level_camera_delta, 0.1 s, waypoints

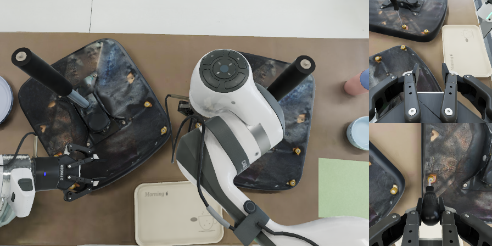R 59 654 119, 0 100 -1, 98 0 -18, 26. L -209 643 -26, 73 68 4, 5 0 -100, 45. Camera 874, 1 99 15, 100 -1 0

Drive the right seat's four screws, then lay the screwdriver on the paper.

R500500499500500500474 L500501501500499499501
